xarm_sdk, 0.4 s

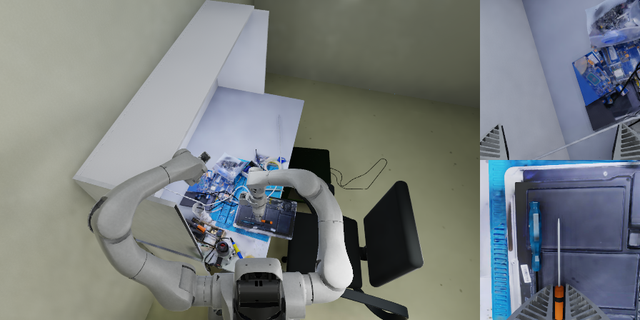R 426 -46 39, -11 -7 -99, 96 -27 -9, 9. L 521 285 392, 51 26 -82, -53 -66 -53, 119. Camera -142 31 1435, 57 1 -82, -2 -100 -3
right.set_servo_cartesian([426.5, -46.4, 39.0, -174.7, 5.4, 74.6])
right.set_gripper_position(66)
left.set_servo_cartesian([520.7, 284.8, 391.7, -146.9, -11.8, -46.1])
left.set_gripper_position(840)

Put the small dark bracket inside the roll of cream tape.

right.set_servo_cartesian([427.0, -51.2, 35.8, -174.8, 6.2, 74.9])
right.set_gripper_position(181)
left.set_servo_cartesian([520.6, 284.7, 391.6, -146.9, -11.8, -46.1])
left.set_gripper_position(845)
